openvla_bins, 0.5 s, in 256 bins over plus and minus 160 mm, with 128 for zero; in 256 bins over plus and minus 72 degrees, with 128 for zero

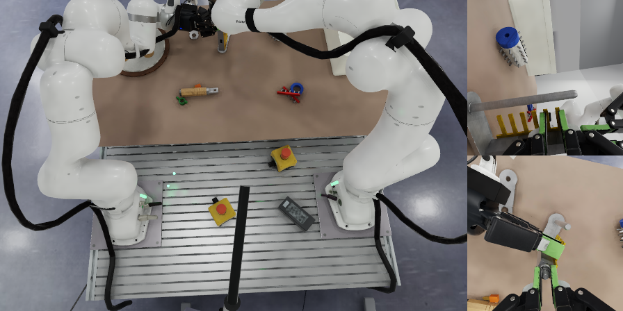R -45 -451 1115, -5 13 99, 94 -33 9, 15. L -39 -468 1171, 98 18 -7, -1 -30 -95, 21. Camera 1083, -1 -29 -96

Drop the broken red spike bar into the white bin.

128 128 128 128 128 128 86 128 129 130 128 128 128 1
